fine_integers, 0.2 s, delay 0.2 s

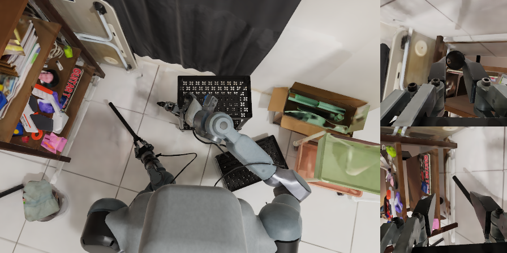R 425 141 380, 36 74 -56, -11 -57 -82, 44. L 321 281 161, 69 54 -48, -67 73 -14, 17. Camera 108 9 1445, 22 1 -98, 6 -100 0
42509,14130,37956,-21636,3277,-3448,4369,32143,28074,16113,-8349,19127,3105,1743

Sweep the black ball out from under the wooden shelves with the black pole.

42434,14077,37763,-21652,3305,-3412,4514,31183,33375,12720,-9626,18315,5092,0
